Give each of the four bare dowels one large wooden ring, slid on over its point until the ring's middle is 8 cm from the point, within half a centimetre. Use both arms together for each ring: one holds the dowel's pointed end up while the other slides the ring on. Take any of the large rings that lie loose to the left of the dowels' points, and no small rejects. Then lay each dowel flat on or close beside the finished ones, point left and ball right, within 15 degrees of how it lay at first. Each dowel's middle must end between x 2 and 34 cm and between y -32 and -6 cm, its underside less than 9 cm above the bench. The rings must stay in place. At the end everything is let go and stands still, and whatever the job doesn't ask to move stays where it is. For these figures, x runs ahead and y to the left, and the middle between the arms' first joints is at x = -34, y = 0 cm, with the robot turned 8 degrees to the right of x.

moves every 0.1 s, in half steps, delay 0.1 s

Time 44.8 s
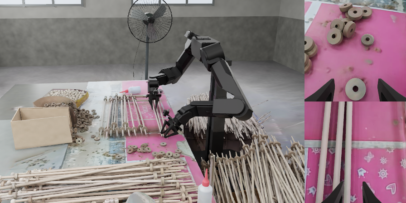C520 R501692733504586449401498487022e534648824 L512688625428564475469502595052e604636598

R497512512 L503512503
R497510512 L502510505
R497510512 L502510505
R497510512 L502510505
R500508509 L503508503
R500504504 L502504501
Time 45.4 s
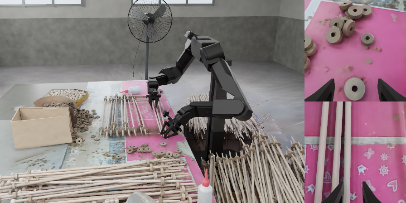C520 R501693734504586450401499489022e535648825 L512689625428564475468501595052e604637599

hold
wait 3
R501504503 L501508498
R504506506 L501514498
R504508506 L502514496
R506508505 L502512496
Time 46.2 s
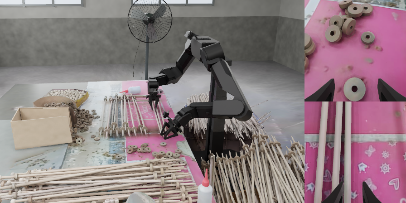C520 R501694735504586450401499489022e535648825 L512691625428564475468501595052e604638599

R505508504 L502514496
R506508505 L502514496
R505508504500498500500 L502516496
R505508504 L502516496
R504510506 L503516495
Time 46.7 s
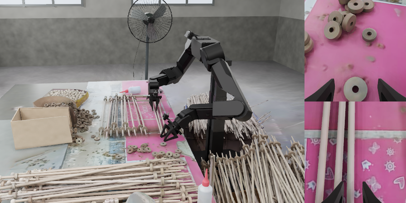C520 R502696736505586450401498488022e537648826 L512694625428564475468501595052e605639600

R504512506 L502516496
R502512505 L502516496
R500510504 L502514496
R500510504 L501514498
R499510506 L501514498
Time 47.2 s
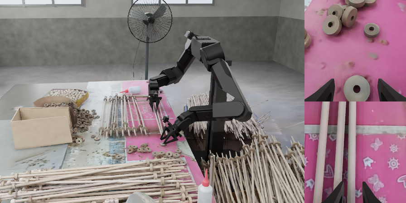C520 R502698737505586450401498488022e537649826 L512697624428564475468501595052e605640601

R501510507 L500514500
R501510507 L500516500
R502510505 L500516500
R501508503 L500512500
R499506502 L500506500
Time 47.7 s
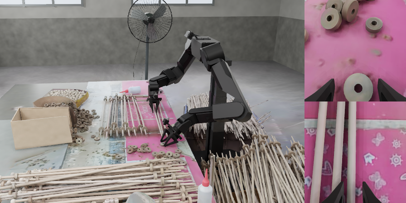C520 R502700738505586450401499488022e538649826 L512701624428565474468501595052e605641602

hold
hold
hold
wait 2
R503500499500500500478 L497500501500500500460
R501500498500500500478 L497500501500500500460
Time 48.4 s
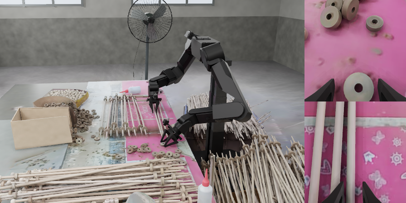C520 R502701739505587450401499488016e538649827 L512701624428565475468501595044e605641602

R501498498500500500491 L500500500500500500464
R501498498500500500492 L500500500500500500468
R501498498500500500492 L503500499500500500468
R502498496500500500492 L500500500500500500468
R502492496 L502484501504500500490
R502488496 L502468501511502501490
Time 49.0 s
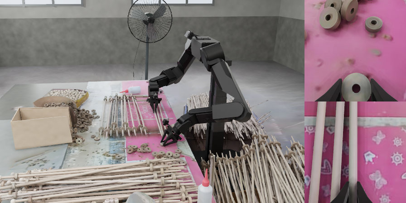C520 R502701739505587450401499488009e538649827 L512701624428565475467501595033e605641602

R501478498 L491442500522504501490
R499468497 L484420491526504501490
R495454497 L459418479526504505490
R491446496 L448434483530504507490
R476438491497500507492 L444450478531502505490
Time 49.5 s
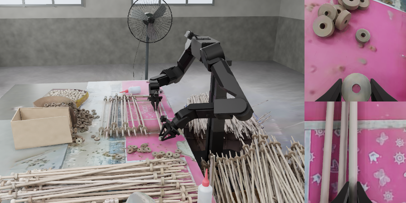C520 R504697739507587451401502489009e538648827 L508692626430571495469475592033e606635598

R458432485496502509492 L435454464528502506490
R437432480495504511492 L436460453527500504490
R428436475495506511492 L440466453526498501490
R427446473496506509492 L441468457528498502490e472512503
R427452468494506508492 L441472460530498503490e469518505
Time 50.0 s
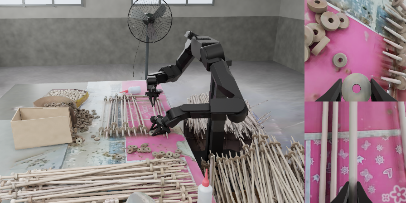C520 R498688737505586450400502493009e534645827 L495684625430568522473446580033e601635597

R423458471497508507492 L440478463532496502490
R422460473497508505492 L445486472533496500490
R421460470496506505492 L443486471533496500490
R420464472497506505492 L445488472535498501490
R422468473497508505492 L445492472535498501490
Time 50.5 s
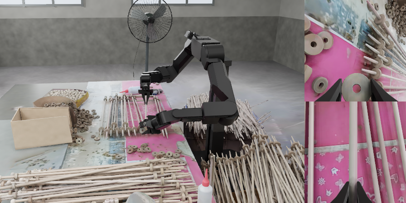C520 R485682731502585448400501498009e525645820 L481679621431557544474423558033e592640599

R423468471497506505492 L447498471536496499490
R424468469497506505492 L448500474536496499490
R422466468496506505492 L448500478536498499490
R429468472497506505492 L448502478536498499490
R430470474497506505492 L448504478537498497490
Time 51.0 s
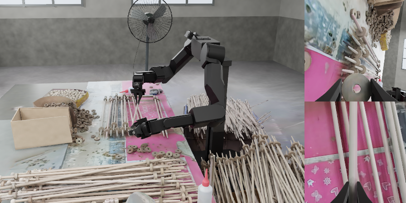C520 R472680726499585447400501504009e517644813 L469676618431538562475408530033e578645603

R451470482497502505492 L470508484521498497490
R454472485499502506492 L474508486517496497490
R458472487499502506492 L476504491521500497490e459512521
R457470483499502506492 L470502493520500500490e456512524
R465470486499500506492 L479496502510496502490
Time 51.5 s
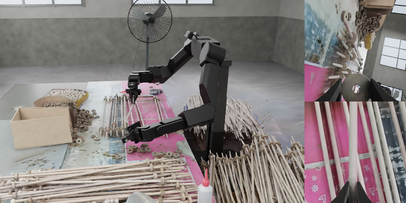C520 R465679723498584446400502507009e513642809 L461677617433525570474404509033e567647606

R470472488499500506492 L497502501
R472474489499500506492 L504496506
R473472487499500506492 L507494514
R473472487499500506492 L507496519
R472470489498500508492 L506494520
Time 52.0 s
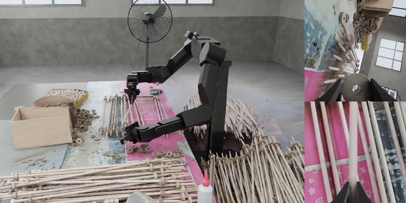C520 R463679722497584446400502508009e512642808 L459677618432524569473404507033e565649609

R472472489501500507492 L504494520
R476472491501498507492 L504494511e506514511
R476470489499498506492 L504494506e504512511
R477472492499500506492 L503492503
R478472490499500506492 L505494503
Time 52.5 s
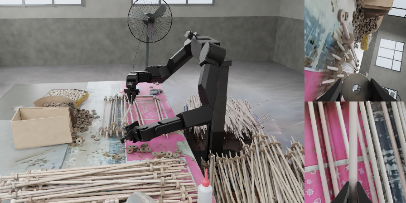C520 R462679722497584446400502508009e511641807 L459677621432523569473404506033e566651610

R480472491499498506492 L504494500
R486478491 L504496500
R493492497 L504496500
L502496501
hold
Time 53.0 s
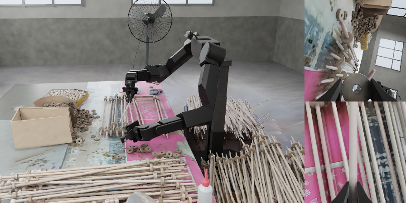C520 R460676721495584446400499508009e510640806 L460677621432523569474404506033e566651611

R498496499
hold
hold
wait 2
L477488503500502500490
L458480505
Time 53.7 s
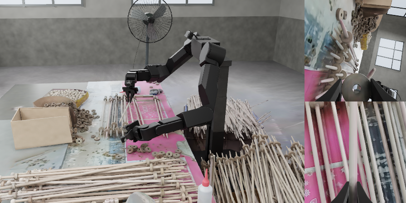C520 R459675721495584446400499508009e509640806 L460676621432523570474404506033e566651611

L454476503
L463488509500502500490
L472504509
L470504508500502496490
L479500508
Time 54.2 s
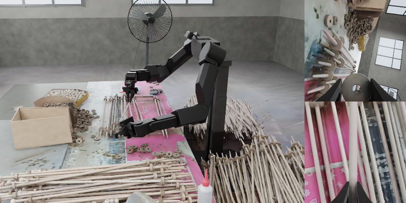C520 R459675721495584446400499508009e509640806 L452671621432523570476403508033e559649611

L490506511
L499514517
L500512524
L501512527
L502512529
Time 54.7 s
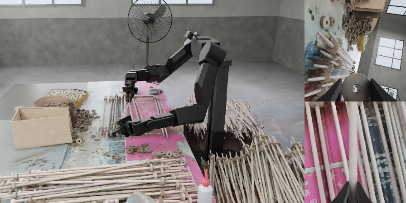C520 R459675721495584446400499508009e509640806 L450670623432523570475403507033e557648611

L503510528
L503510523
L501510516
L501510512
L501510512
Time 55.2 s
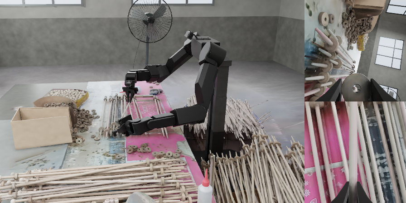C520 R459675721495584446400499508009e509640806 L450670625433522570475403507033e558649612

L501510512
L500508509
L500504504
hold
hold
